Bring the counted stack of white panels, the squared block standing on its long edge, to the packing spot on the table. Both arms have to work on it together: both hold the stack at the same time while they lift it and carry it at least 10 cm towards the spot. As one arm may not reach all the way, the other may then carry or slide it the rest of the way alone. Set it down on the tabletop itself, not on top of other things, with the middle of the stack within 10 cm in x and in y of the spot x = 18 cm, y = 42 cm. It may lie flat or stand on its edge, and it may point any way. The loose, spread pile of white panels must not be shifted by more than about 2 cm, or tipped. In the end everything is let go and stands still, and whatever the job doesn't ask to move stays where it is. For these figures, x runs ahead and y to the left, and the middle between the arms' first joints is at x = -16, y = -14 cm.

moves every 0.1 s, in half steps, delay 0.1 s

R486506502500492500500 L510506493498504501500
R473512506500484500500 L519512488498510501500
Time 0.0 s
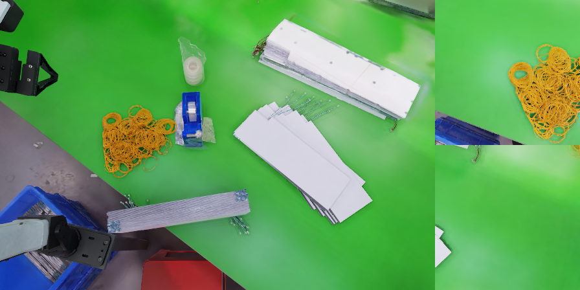C570 R631606274510586550598500481098 L416609324511588546597500476098

R447524510502470499500 L534522475496518501500
R425526515504458501500 L548524466496524501500
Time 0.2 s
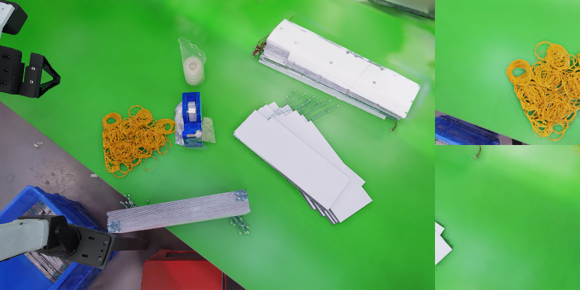C570 R629608274508587549599500484098 L418611323512589543597499475098

R414522518508450500500 L555520462501530502500
R410518522513448500500 L555520462501530502500
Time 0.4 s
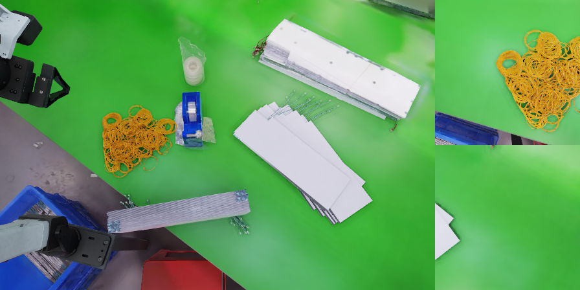C570 R623611275502588548600501494098 L422614320515591540595499468098

R433510521513460500500 L540512473503522501500
R433512519511460501500 L540514475503522501500
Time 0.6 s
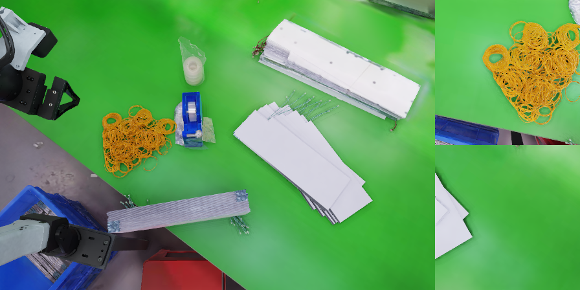C570 R616614276496588548600501507098 L426616316517591537592499461098

R427512521513458502500 L544518474503524501500
R434510516511464503500 L537516476503522501500
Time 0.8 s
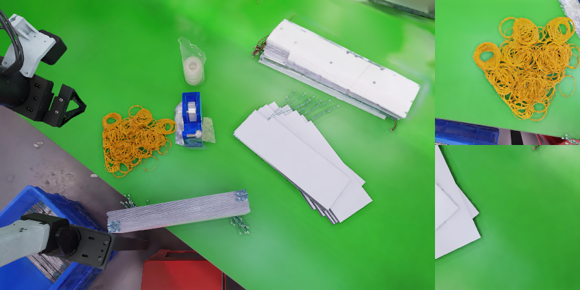C570 R612615277492587548599501515098 L429618314519591536590499456098

R429512514511462503500 L538514474503522501500
R424512517511458503500 L540516473503522501500
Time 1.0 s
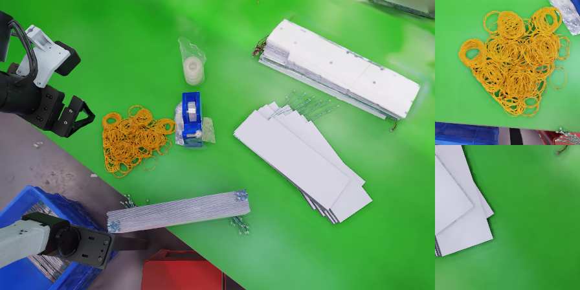C570 R607618277487587547597501525098 L432620312521592533587499450098

R431510515511462503500 L538514475503520501500
R427514514509460503500 L538516474501520502500
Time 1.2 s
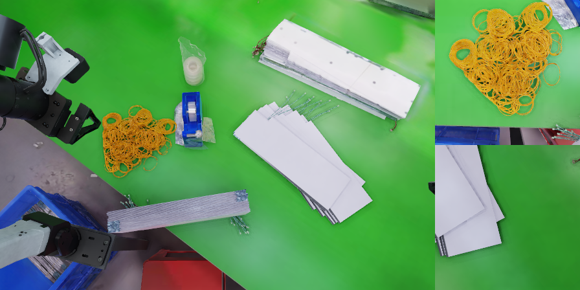C570 R601620278482587547594501534098 L436622309522592531583499445098

R423516516510458505500 L539518471503522501500
R428514512508462504500 L534516475503518501500
